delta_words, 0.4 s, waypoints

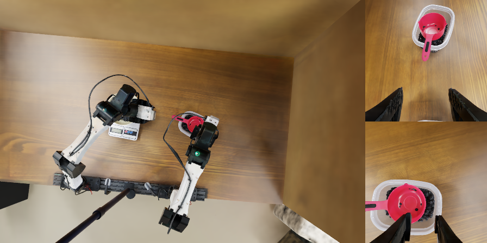R 103 1152 53, 19 87 46, 91 2 -41, 23. L -142 1126 120, 68 73 -5, -16 8 -98, 50. Camera 1342, 0 100 7, 100 0 0

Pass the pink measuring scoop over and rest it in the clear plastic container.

done
